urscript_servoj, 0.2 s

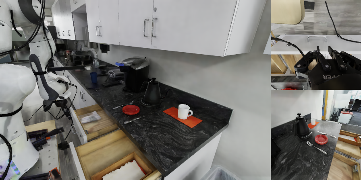R joints 73 32 -17 -139 -69 176 126, 222 386 176, 24 1 -97, -4 100 0, 38. Camera 176 -563 725, 51 78 -37, 84 -54 2
servoj([1.2818, 0.5591, -0.2914, -2.4290, -1.2077, 3.0646, 2.2051])
rq_move(144)

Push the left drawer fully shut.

servoj([1.3736, 0.7311, -0.3717, -2.3074, -1.2950, 3.1403, 2.3622])
rq_move(145)
